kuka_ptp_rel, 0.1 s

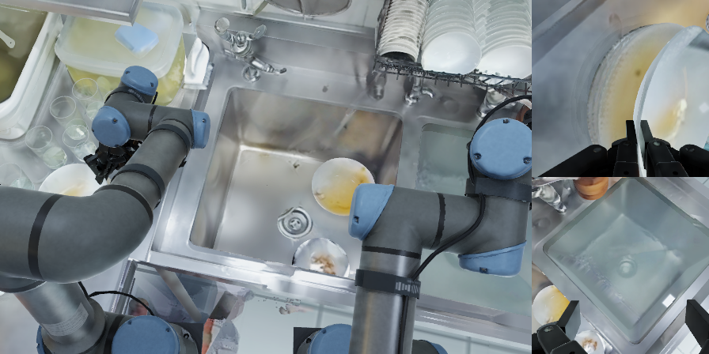R joints -97 -55 -111 -84 69 44, 282 -448 795, 27 -40 -87, -82 -57 0, 88. L joints 83 -78 114 -98 -67 124, 402 373 469, -38 43 -82, -55 60 58, 6. Camera -113 -48 1632, 42 2 -91, 4 -100 0

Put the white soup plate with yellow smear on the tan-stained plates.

L: PTP_REL {A1 0.00, A2 0.24, A3 0.20, A4 -0.43, A5 0.00, A6 0.00}
L: GRIP(0.2)
